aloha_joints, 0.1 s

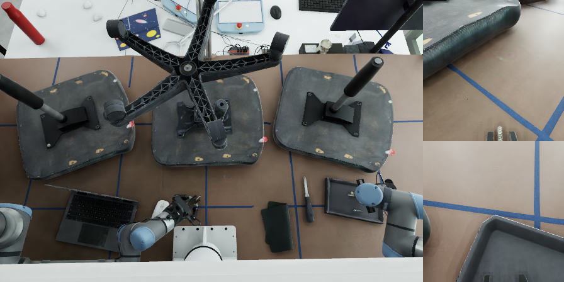R joints 20 -121 114 -68 91 -207, 232 -699 26, 7 -50 -87, -99 -14 0, 35. L joints 2 -111 -90 -156 -58 -30, 231 43 17, 48 -57 -67, -76 -65 0, 21. Camera 124 -29 1131, 32 0 -95, -2 -100 0
[0.033, -1.933, -1.575, -2.714, -1.010, -0.521, 0.24, 0.355, -2.107, 1.989, -1.180, 1.586, -3.614, 0.40]

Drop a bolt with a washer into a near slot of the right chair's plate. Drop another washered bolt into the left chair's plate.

[0.032, -1.938, -1.567, -2.721, -1.005, -0.514, 0.00, 0.357, -2.103, 1.986, -1.182, 1.586, -3.616, 0.00]
